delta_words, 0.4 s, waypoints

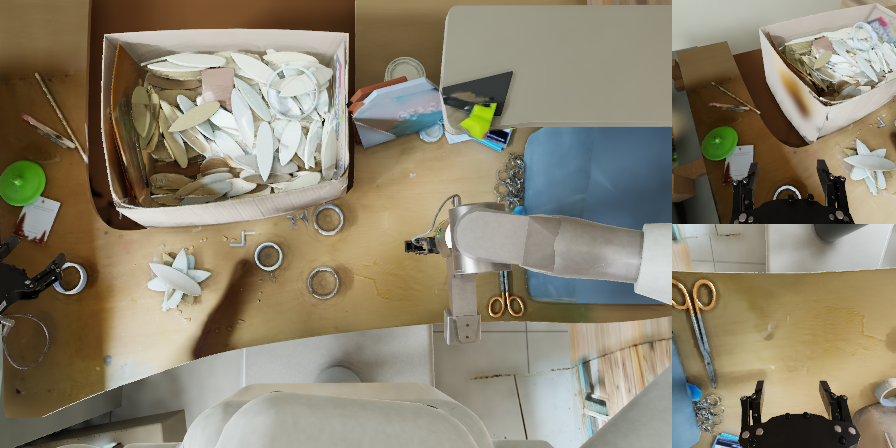R 165 931 129, -1 99 11, -100 0 -3, 68. L -444 843 106, 29 58 76, 94 -2 -35, 70. Camera 988, 0 98 17, 100 0 0

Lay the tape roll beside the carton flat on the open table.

R left 161 away 45 tipaway 8 open 3
